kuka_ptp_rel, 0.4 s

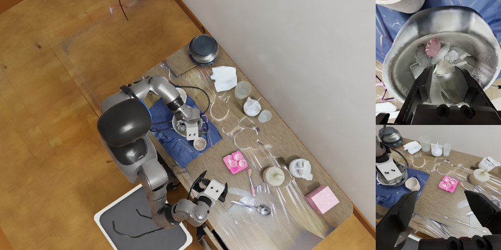R joints 13 -35 -69 -50 13 75 84, 163 -273 205, 75 32 -58, 37 -93 -3, 82. L joints -97 15 -102 8 -30 52 -55, 225 -10 37, -11 10 -99, -86 48 15, 39. Camera 81 -214 1182, 12 17 -98, 80 -60 0

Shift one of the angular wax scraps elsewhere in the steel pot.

L: PTP_REL {A1 0.00, A2 0.02, A3 0.03, A4 0.40, A5 -0.03, A6 -0.76, A7 -0.36}
L: GRIP(19.6)
